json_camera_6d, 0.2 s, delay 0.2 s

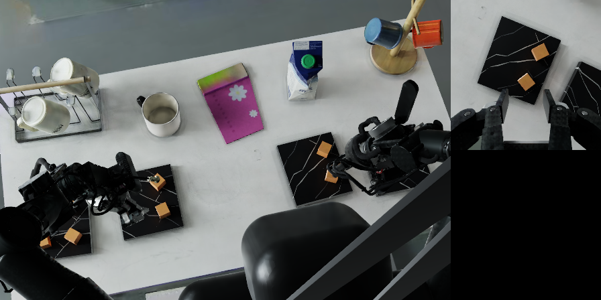R 274 26 1396, -15 17 97, 80 -56 22, 47. L -196 119 1367, 38 21 90, 37 86 -35, 46. Camera 1452, 0 -37 -93
{"right": {"position": [0.274, 0.026, 1.396], "rotation": [-0.582, -0.812, 0.051, 0.799, -0.558, 0.224], "gripper": 0.047}, "left": {"position": [-0.196, 0.119, 1.367], "rotation": [0.850, -0.464, -0.248, 0.367, 0.861, -0.352], "gripper": 0.046}}

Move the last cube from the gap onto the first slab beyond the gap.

{"right": {"position": [0.274, 0.026, 1.396], "rotation": [-0.583, -0.811, 0.051, 0.798, -0.559, 0.225], "gripper": 0.047}, "left": {"position": [-0.208, 0.118, 1.360], "rotation": [0.848, -0.469, -0.247, 0.374, 0.859, -0.349], "gripper": 0.047}}
